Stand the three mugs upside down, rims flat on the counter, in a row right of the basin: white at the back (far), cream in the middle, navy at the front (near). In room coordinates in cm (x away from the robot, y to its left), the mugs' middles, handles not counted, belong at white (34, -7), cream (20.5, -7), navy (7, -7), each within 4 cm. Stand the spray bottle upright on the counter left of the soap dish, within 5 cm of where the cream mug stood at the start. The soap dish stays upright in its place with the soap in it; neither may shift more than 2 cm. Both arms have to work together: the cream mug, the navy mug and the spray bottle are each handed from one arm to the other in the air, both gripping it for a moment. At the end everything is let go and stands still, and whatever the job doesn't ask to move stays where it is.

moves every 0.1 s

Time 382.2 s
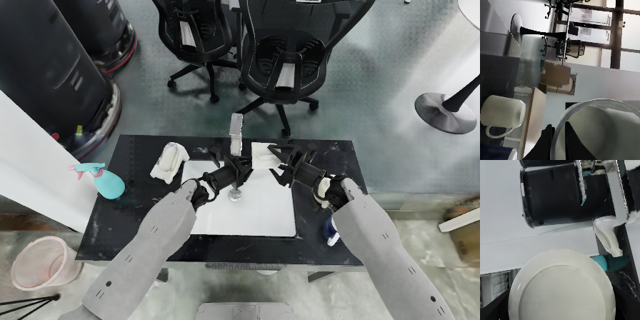C558 R523646346418508557500599486075e603646212 L517655347582508556500401514012e423644220 E500558

R499502500500500500460 L500502499
R500501499500500500460 L501502499
R500500500500500500460 L501502499
R500501500500500500460
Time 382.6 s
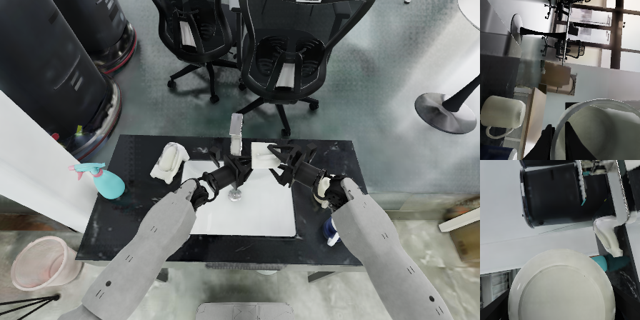C558 R523646346418508557500599486075e602646212 L517655347582508556500401514012e423644220 E500558

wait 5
L500501500500501500527
L500502500500501500527
L500503500500500500522
L499505499499500501505
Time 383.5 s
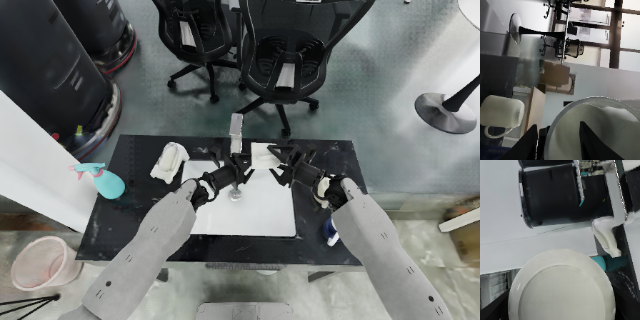C558 R523647346418509557501599486075e602646212 L517654347582507556499401514036e423644220 E500558

L499504500
L499503500
L499502500
L499502500
hold
L499502500
L499502499
L494501496
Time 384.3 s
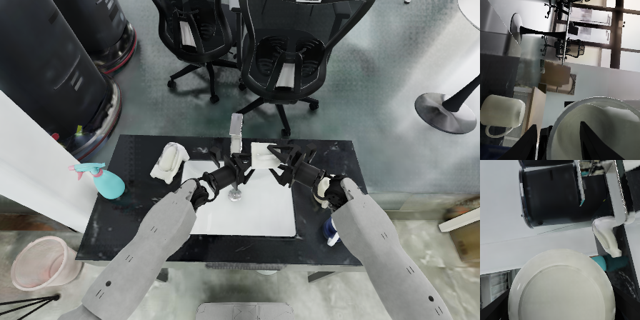C558 R523647346418509557501599486075e602646212 L517654347583508556500401514037e422644219 E500558

L490500494
R502502500500500498490 L482500488e493500483
R504503501501500497490 L476502485e490499478
R509507504501499493490 L476503481501500503540
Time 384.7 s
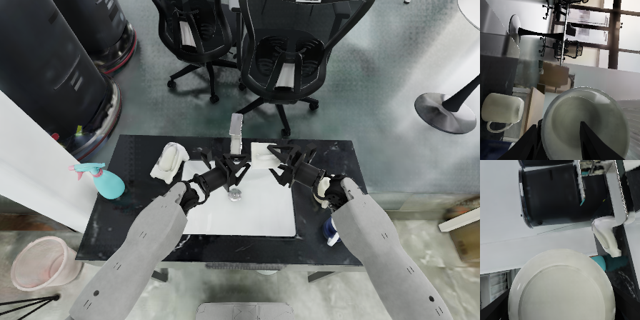C558 R523647346418510557502599486075e603646212 L510652344582507557499401513044e419643215 E500558

R514510506501499489490 L478505480502500506540
R521513510502499484490 L479502484505500511539
R525513513503498482490 L479501488506500513520
R527514513502498480490 L483501490507500516508
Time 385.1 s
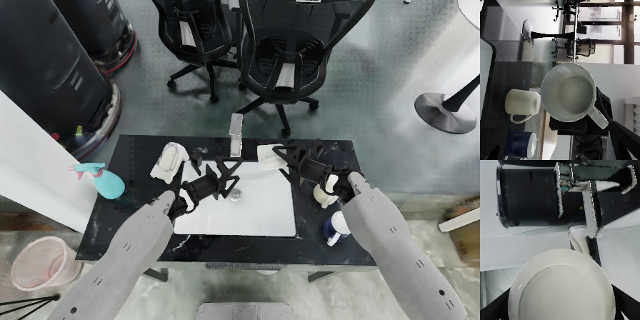C558 R531652349421526555523597488075e610643216 L503653338581515557514401507088e411640209 E500558

R528515514502498479490 L484501492508499517500
R528514514503498479490e529485520 L486501491508500518500
R527514514503497479490e529483520 L487501491508500518500
R530514514503498479490 L486501491508500518500e486492492
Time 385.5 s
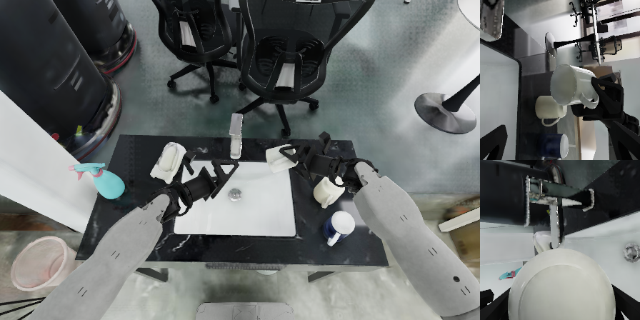C558 R539658352428545553549587493075e619637223 L497653335575528560539408496088e403635208 E500558

R531513516503499479490 L487501491508500518500e487493492
R530514515503498480490 L487502490507499517500
R530513515503498480490e521483520 L488501490507500517500
R529514514502498479490e521482520 L487502491508500518500
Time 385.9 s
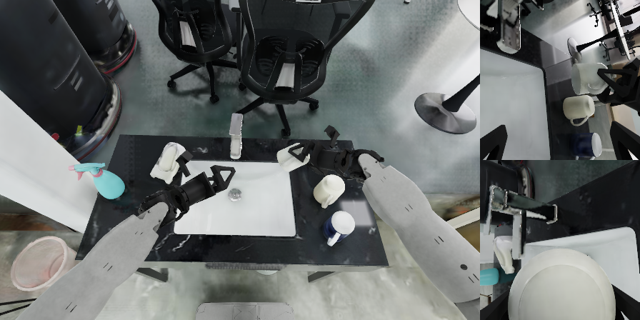C558 R550665357441562552571570497075e626632229 L492652332565539565560421487088e398632205 E500558

R532512516503498479490 L487502492508500518500
R533510518504499479490 L487501491508500518500
R532511518503499479490 L487500491508500518500
R531513516503499479490e513485518 L487500491508500518500
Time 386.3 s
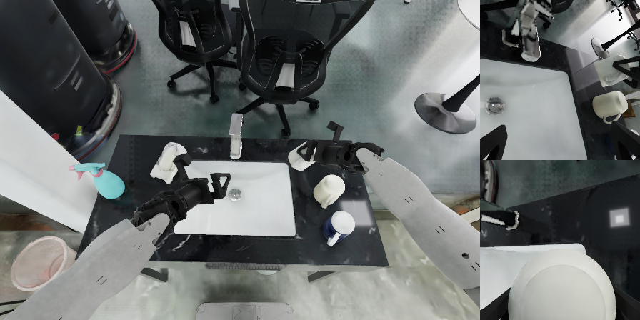C558 R561669362459574553588548502075e631627235 L487652329554547570578441479088e392627205 E500558

R529513515503498480490e514484519 L488501491508500518500
R533511516503499479490 L488501491508500518500
R535509519504499479490 L487500492508500517500e492493495
R533509519504499480490 L487500492508500517500e492494495
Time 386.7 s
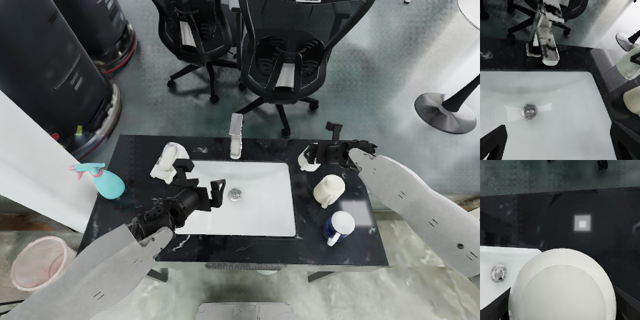C558 R571675366478581555597522507075e634622241 L482652327541550577590465475088e388623204 E500558

R531511516503499481490 L488502491507500518500
R528516514502500485490e506489515 L489502490506501517500
R527519513502500488490e506490514 L489499492507500516500
R527518514502501492490 L490499494506500514500
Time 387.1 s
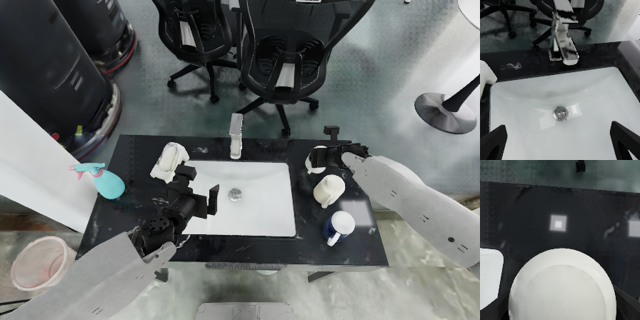C558 R578684369491583555599504510075e635619245 L477652324528550582596490473088e385620203 E500558

R523516514502501495490 L494502494504501510500
R515512510502501497490 L495502496503501507500
R509511506 L496501498502500504500
R505512504 L499501499
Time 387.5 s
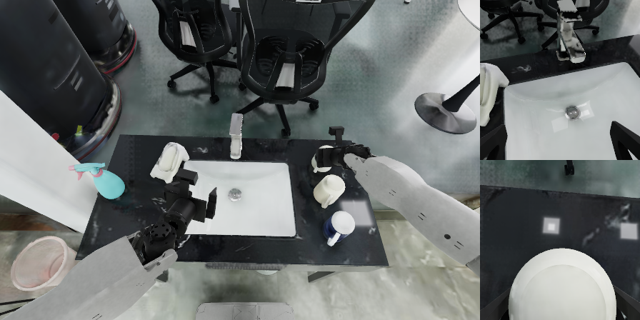C558 R585689372494582556600501509075e635619247 L476652323524549583596498473088e383619203 E500558

R504512504 L500502499
R505509505e500499505 L500502499
R504504504e501497505 L500502499
R505500506 L500502499
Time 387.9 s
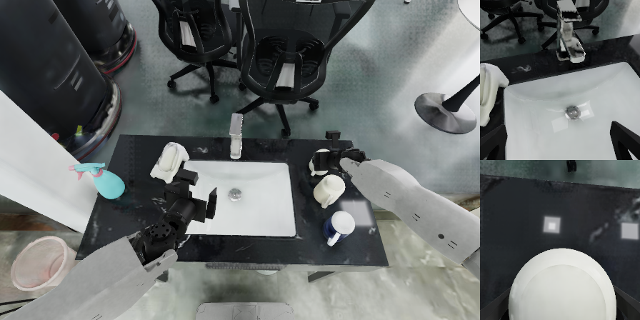C558 R584693371494583556600501509075e634619248 L476652323524549583596499473088e383619203 E500558

R505504504
R505507504
R505508504
R506505503
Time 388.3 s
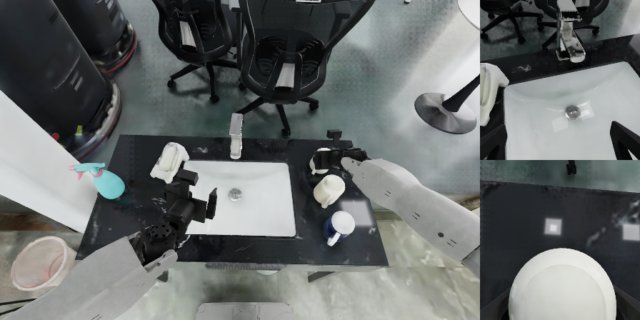C558 R585693373493582557600502509075e634619248 L476652323524549583596499473088e383619203 E500558

R504505500
R503504500
R504504500
R503504500
R504504500
R503504500
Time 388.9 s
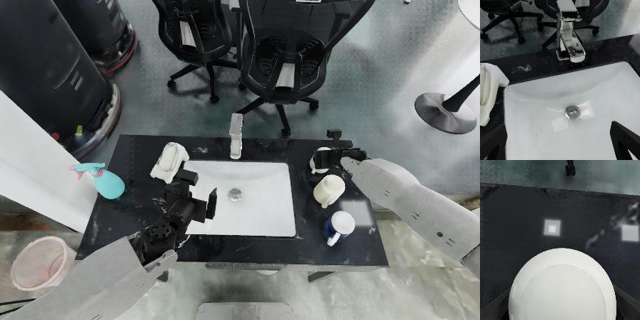C558 R585693374494582558600501509075e634619248 L476652323524549583596499473088e383619203 E500558

R503503500
R502502500
R501502499
R501502499
R501502499
R501502499
R501502499
R501502499
R500502500
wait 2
R501502499
R500502499499500500516
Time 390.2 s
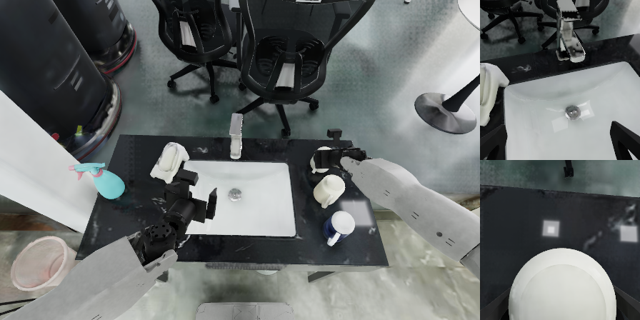C558 R585693374495581558600501508075e634619248 L476652323524549583596499473088e383619203 E500558

R500502499500500500516
R500502499500500500515
R498499501
R498498503
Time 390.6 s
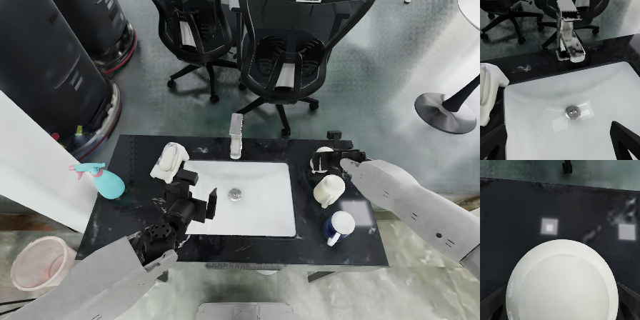C558 R586695373496582557600499508089e634619248 L476652323524549583596499473088e383619203 E500558

R498498503
R498499502
hold
R500500500
hold
R500500499
R499494496
R500489492
R503482486
R507478481
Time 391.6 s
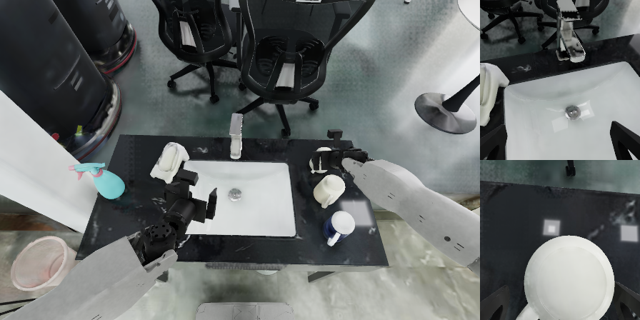C558 R584689370494581558600501509089e637618245 L476652323524549583596499473088e383619203 E500558

R507471476
R506467473
R505466473
R506469473
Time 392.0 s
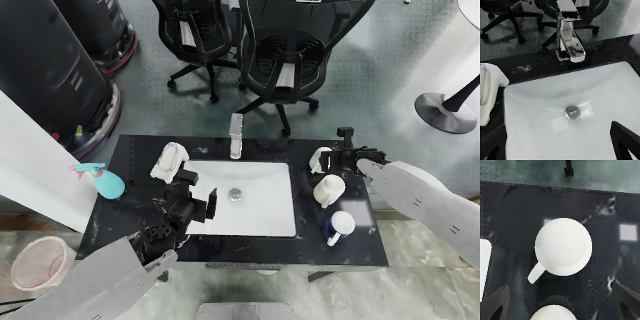C558 R585675360495581558600501508089e645612239 L476652323524549583596499473088e383619203 E500558

R505473476
R504477479
R504489487
R503498494e506493499
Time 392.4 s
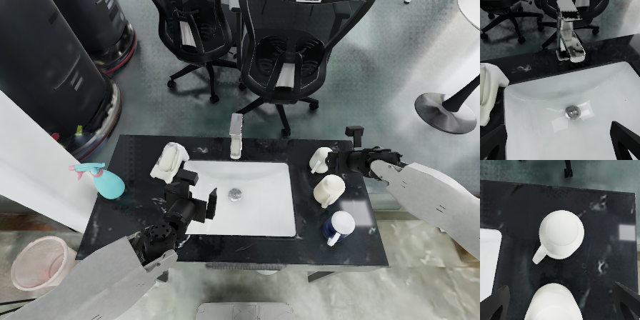C558 R586666354495581558600501509089e650607235 L476652323524549583596499473088e383619203 E500558

R502502498e503496502
R501502499
R503499502
R502499502
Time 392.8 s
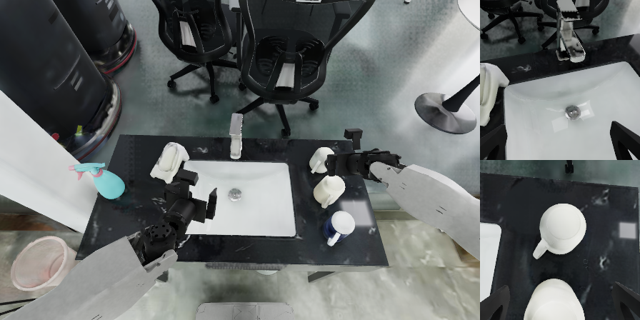C558 R586668353494582556600500509089e651607235 L476652323524549583596499473088e383619203 E500558

R502500501
hold
hold
hold
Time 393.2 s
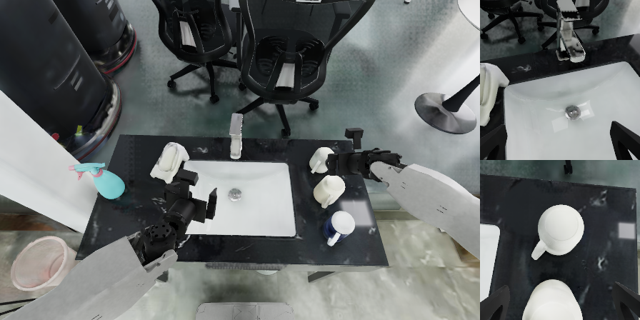C558 R586668353495582557600500509089e651606235 L476652323524549583596499473088e383619203 E500558

hold
hold
hold
hold
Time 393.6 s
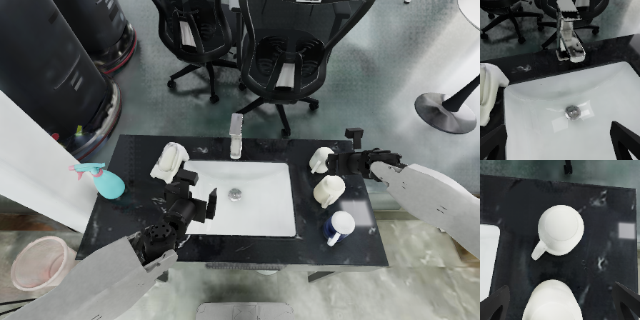C558 R586668353495582557600500509089e651606235 L476652323524549583596499473088e383619203 E500558

hold
hold
hold
hold
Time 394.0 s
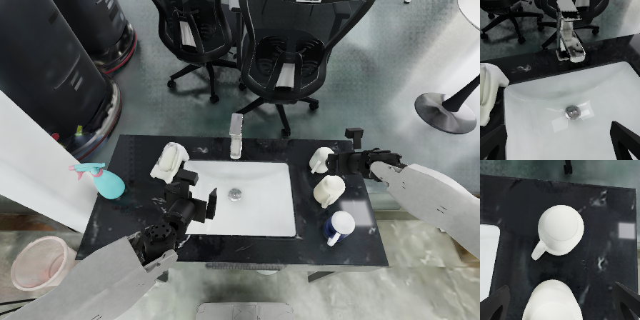C558 R586668353495582557600500509089e651606235 L476652323524549583596499473088e383619203 E500558

hold
hold
hold
hold
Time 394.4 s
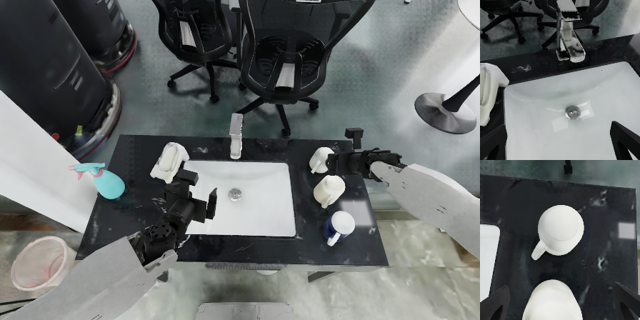C558 R586668353495582557600500509089e651606235 L476652323524549583596499473088e383619203 E500558

done
